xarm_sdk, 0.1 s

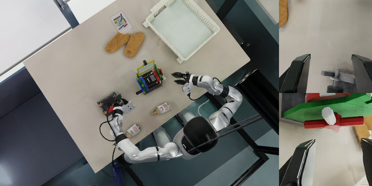R 298 -107 140, 63 60 -49, 64 -5 77, 39. L 370 190 108, 59 -55 -59, -75 -11 -65, 39. Camera 188 191 1474, 11 -7 -99, -55 -84 0
right.set_servo_cartesian([297.5, -107.1, 140.2, 122.4, -24.4, 118.8])
right.set_gripper_position(407)
left.set_servo_cartesian([370.5, 190.4, 107.8, -132.3, -28.7, -109.2])
left.set_gripper_position(411)

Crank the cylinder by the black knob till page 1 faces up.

right.set_servo_cartesian([297.4, -106.8, 140.4, 122.4, -24.5, 118.7])
right.set_gripper_position(395)
left.set_servo_cartesian([340.6, 145.0, 106.2, -121.9, -22.2, -121.0])
left.set_gripper_position(418)
